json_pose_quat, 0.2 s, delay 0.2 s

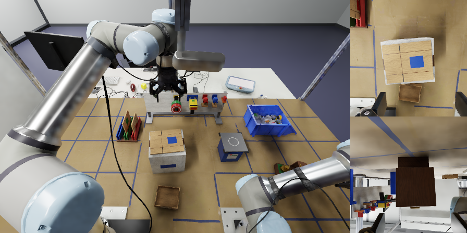R 283 -804 109, 25 94 -23, -96 26 1, 87. L 423 19 496, 0 0 -100, 4 -100 0, 87. Camera -70 -12 926, 68 1 -73, 0 -100 0
{"right": {"position": [0.283, -0.804, 0.109], "rotation": [0.492, -0.475, 0.624, 0.379], "gripper": 0.087}, "left": {"position": [0.423, 0.019, 0.496], "rotation": [0.000, -1.000, -0.021, 0.002], "gripper": 0.087}}

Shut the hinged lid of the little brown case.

{"right": {"position": [0.292, -0.770, 0.101], "rotation": [0.492, -0.475, 0.623, 0.379]}, "left": {"rotation": [0.001, -1.000, -0.021, 0.001], "gripper": 0.088}}
